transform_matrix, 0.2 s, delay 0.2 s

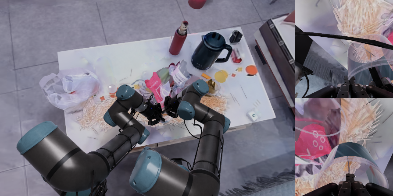R 345 -240 125, -7 42 -91, -99 -17 0, 1. L 298 -216 148, -35 -62 -71, 87 -50 1, 4. Camera 83 0 1236, 30 -14 -94, -18 -98 9
right matrix: 0.158 -0.985 -0.068 0.345 -0.892 -0.172 0.417 -0.240 -0.423 -0.005 -0.906 0.125; gripper: 0.001
left matrix: 0.355 0.868 -0.349 0.298 0.611 -0.497 -0.616 -0.216 -0.708 0.006 -0.706 0.148; gripper: 0.004

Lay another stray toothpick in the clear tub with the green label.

right matrix: 0.158 -0.985 -0.070 0.345 -0.892 -0.172 0.418 -0.240 -0.424 -0.004 -0.906 0.127; gripper: 0.016
left matrix: 0.354 0.868 -0.349 0.298 0.612 -0.497 -0.616 -0.216 -0.708 0.005 -0.707 0.148; gripper: 0.000
